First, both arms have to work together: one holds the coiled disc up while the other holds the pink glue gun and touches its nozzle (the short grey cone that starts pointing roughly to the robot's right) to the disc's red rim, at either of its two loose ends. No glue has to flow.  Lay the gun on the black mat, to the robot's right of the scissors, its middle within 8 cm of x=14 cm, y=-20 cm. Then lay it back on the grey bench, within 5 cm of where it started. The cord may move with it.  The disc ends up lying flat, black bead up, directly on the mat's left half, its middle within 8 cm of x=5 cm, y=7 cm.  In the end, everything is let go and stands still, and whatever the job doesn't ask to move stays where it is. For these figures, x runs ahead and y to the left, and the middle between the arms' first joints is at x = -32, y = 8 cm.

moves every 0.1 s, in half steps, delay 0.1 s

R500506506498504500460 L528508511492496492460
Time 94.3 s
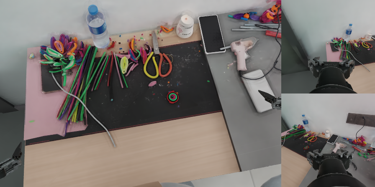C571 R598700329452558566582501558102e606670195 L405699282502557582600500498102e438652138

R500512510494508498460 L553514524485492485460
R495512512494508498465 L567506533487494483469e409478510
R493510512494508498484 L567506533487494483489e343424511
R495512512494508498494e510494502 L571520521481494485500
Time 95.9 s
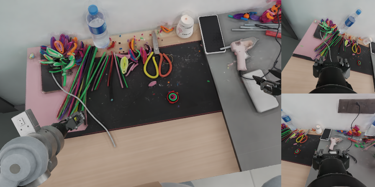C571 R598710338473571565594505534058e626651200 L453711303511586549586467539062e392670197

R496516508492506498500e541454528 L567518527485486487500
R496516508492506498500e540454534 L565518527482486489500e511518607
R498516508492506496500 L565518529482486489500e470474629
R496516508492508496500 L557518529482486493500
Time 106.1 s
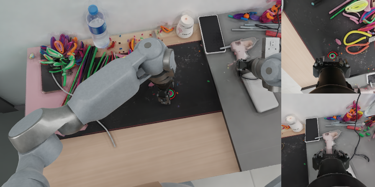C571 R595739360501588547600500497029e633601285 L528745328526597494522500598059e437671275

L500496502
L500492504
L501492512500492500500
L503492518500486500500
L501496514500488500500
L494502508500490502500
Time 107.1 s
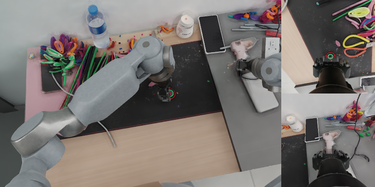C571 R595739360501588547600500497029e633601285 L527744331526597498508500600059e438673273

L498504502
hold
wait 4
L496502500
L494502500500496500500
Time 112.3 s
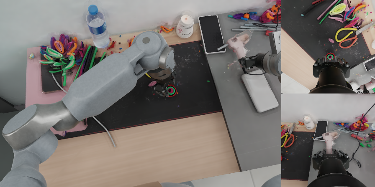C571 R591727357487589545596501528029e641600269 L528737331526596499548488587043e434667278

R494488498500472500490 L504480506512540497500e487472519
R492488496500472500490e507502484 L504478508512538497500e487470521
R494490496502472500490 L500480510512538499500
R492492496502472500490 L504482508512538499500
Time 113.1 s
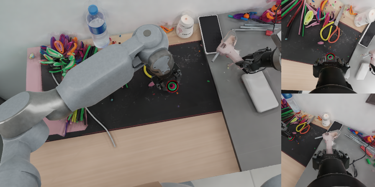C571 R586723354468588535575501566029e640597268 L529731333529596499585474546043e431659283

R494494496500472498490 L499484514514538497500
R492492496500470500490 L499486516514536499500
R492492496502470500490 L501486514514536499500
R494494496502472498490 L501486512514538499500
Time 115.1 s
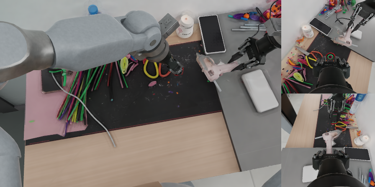C571 R574717345455588487474501597029e623586293 L532719344543590506554480418043e435604299

R488494493502470500490e487504517 L504488510520534497500
R486494495502470500490 L503486512520532497500
R486492493500470500490 L504486510520532497500
R492496498500482500490 L502490508512520499500
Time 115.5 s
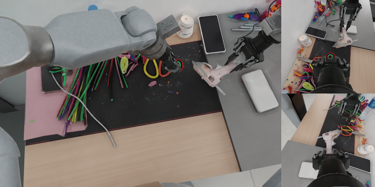C571 R572715343459588478454501589029e620587296 L532717347547588508532492405043e435600299

R496498500500490500490 L504492504506510498500
R498498498500490500490e506512498 L506490508508510498500e486512499
R494496498500488500490e506514498 L504488510510510496500e482514497
R492496500500490502490 L508488506506508494500
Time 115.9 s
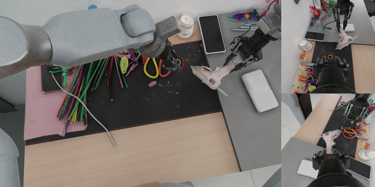C571 R571715342461589475447501585029e619587298 L532716349548587509524497403043e435600299

R494498498500490502490 L508488504506510496500
R498498500500492500490 L506490506506508496500
L502494506e488510499
Re508506494 L500496504e490512500
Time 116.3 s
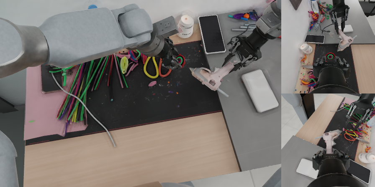C571 R570714342462588472443501582029e619588299 L533715349551586510519500402043e433601298

Re508506494 L504496498
L504496500
L504496500
hold
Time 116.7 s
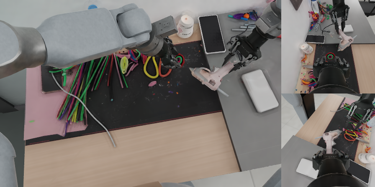C571 R570714342462588472442501582029e619589299 L533715349551585510519500402043e432602298

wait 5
R490502506
R481502511
R484502509
R486502509e500510502
R488502509e502512502
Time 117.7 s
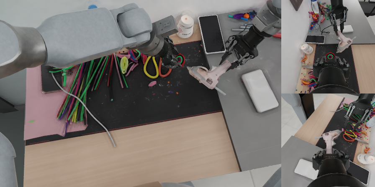C571 R568715344462588472442501582029e618590300 L534715349551585510519500402043e432602298

R486500509
R492500506
R490500506
R490500506
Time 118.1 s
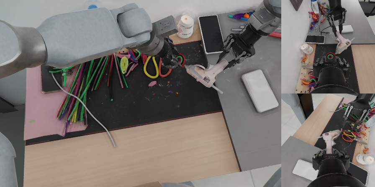C571 R566715345462588472443501582029e617591301 L534715349551585510519500402043e432602298

R490500506e502508500
R492500506e504510498
R492500506
R494500504
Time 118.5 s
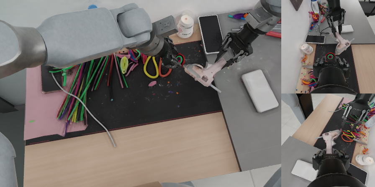C571 R565715346462588472442501582029e617592301 L533715349551585510519500402043e432602298

R496500502
R496500502
R496500502
R496498502
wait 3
R502504498502512500490 L470500493498494502500
R508508494502522500490 L441498487494488504500
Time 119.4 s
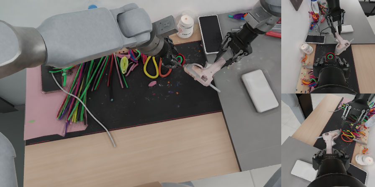C571 R564715347461589475445500584029e618593301 L533714348551585510520499402043e430601298

R515508487498518500490 L438498489496490506500
R506512494498524500490 L453504486494482508500
R496514506500532500490 L459508476487472511500e474500491
R494516504498536502490 L461508474485470511500
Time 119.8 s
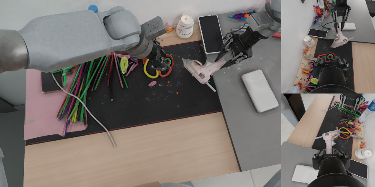C571 R564717347457589483462500592029e622593297 L521715346544589512535495406043e424599296

R494518504498536502490 L469506477487470511500
R494518506500536500490 L467510474487470511500e502480498
R492518504498536500490 L469510473485472511500e510472500
R490516504498536502490 L463512480487472513500
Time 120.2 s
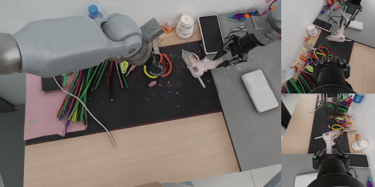C571 R562720350453588495488500599029e626595293 L516716341535593511555489417043e422597295

R492518504498536500490e523518475 L463514478487470513500
R492520500498536500490 L465516472487470513500e518474501
R486518501500534502490 L467516472487470511500e524468503
R488518499500534502490 L463520476487470513500
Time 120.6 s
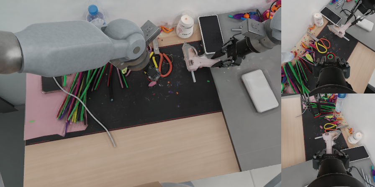C571 R561724353454588507515500599029e630598289 L510718336525596509573487433043e425594295

R488518497498536502490 L461526474487470513500
R488520493498536502490 L463528470487470513500
R488520493500534500490 L464532466487470513500
R486522489498534500490 L464536464487470513500
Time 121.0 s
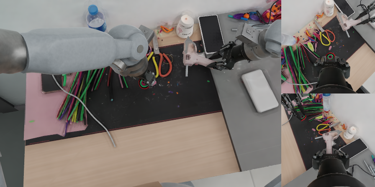C571 R559727354457588520541499591029e632601286 L503723331515599504587489453043e427593295

R485522487498534502490 L464538462485470511500
R487522485500534502490 L462540462485470511500e472554501
R489524483498536502490 L460540464487470513500e462568498
R487526481498534502490 L468540462486468509500
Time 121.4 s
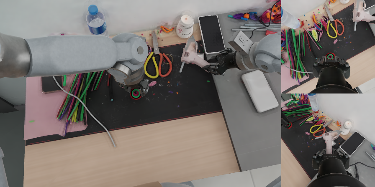C571 R557732353463588531564500577029e633604285 L495731323506600497596493474043e424601295

R487526483498532500490 L474536467488472509500
R489518483498518500490 L479526481494482508500e453594482
R487516487500512502490 L489526483494486504500e469576485
R492518494500516502490 L490524490494486502500
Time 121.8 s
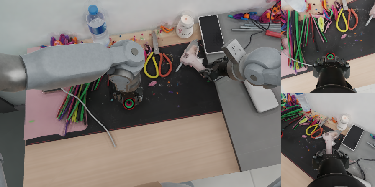C571 R556735352469588537576500564029e633607286 L492736318501600492599498488043e418616293

R492520490500516500490 L485528487494486504500
R492516492500512500490 L484522491496488504500e485552485
R492512492500508500490 L490518492496492502500e483556483
R496512494 L494516496
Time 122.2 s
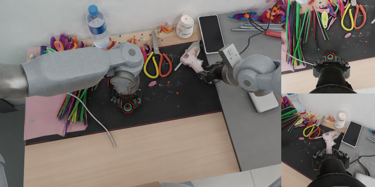C571 R555739351473588540583500556029e631608288 L490741315500599488600499496043e415625291

R496512496 L496514500
R498514498 L496514502e495536488
R500514500 L496514500e493542486
R500514498e487494517 L496514496
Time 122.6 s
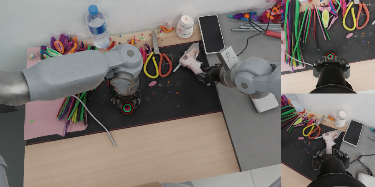C571 R555741350473588540583500556029e630609290 L490743315501599488600499497043e414630290

R502512498e487492517 L496512502
R502508500 L494508502
R502502500 L496504500e498514494
L496504500e498512496
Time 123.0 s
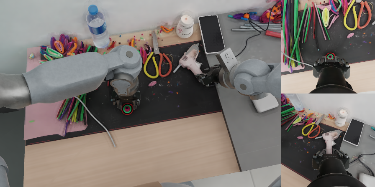C571 R555742351473588540583500556029e628608292 L490744315501599488600499497043e414633289

L496504498
L494502500
L494502500
L496502500
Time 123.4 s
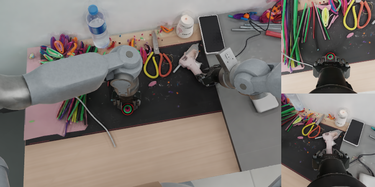C571 R555742350473588540583500556029e628608292 L490744315501599488600499497043e414634288

hold
hold
R500500500500502502520 L498502500500500502519
R500500500500502500520 L498502500500500502519
R500502498498500500518 L502500500500500500515
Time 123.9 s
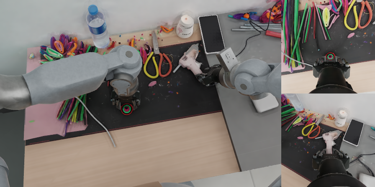C571 R555742351473587540583500556042e629608292 L489744315500599488600500497058e414634288

R500502498498500500506
hold
hold
hold
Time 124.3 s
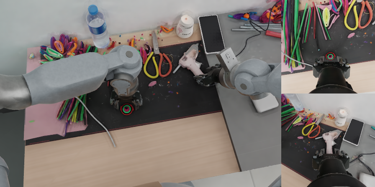C571 R555742350473588539583501556047e629608292 L489744315500599488600500497062e413633288

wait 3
L500476500
L500456500
L500462506
L500468504e490494496
L498468500e488494495
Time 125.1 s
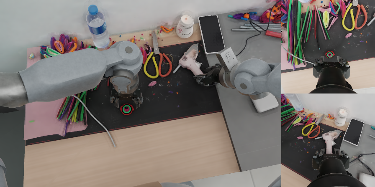C571 R555742350473588539583501556047e628608292 L489738315500599488600500497062e412631288

L500466500
Re492490510 L498470502
Re492490510 L498476504
L500480504
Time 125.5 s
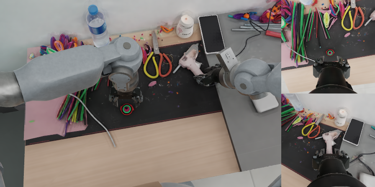C571 R555742350473588539583501556047e628608293 L489732315500599488600500497062e411630288

L500484500
L500488498
L500488498
L500488500
